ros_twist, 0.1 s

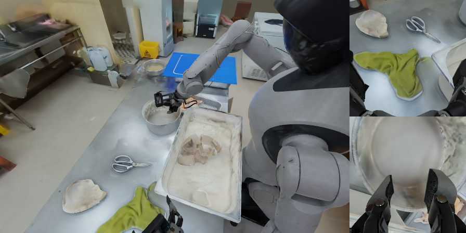R 511 -39 172, 50 5 -86, 52 -81 26, 45. L 352 449 234, 89 -36 -29, -37 -93 2, 121. Camera 252 495 773, 25 -62 -75, -93 -38 0

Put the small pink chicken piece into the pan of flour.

right_twist: {linear: {x: 0.036, y: -0.265, z: 0.010}, angular: {x: -0.24, y: -0.88, z: 0.52}}
right_gripper: {position: 0.045}
left_twist: {linear: {x: 0.000, y: 0.000, z: 0.000}, angular: {x: 0.00, y: 0.00, z: 0.00}}
left_gripper: {position: 0.121}
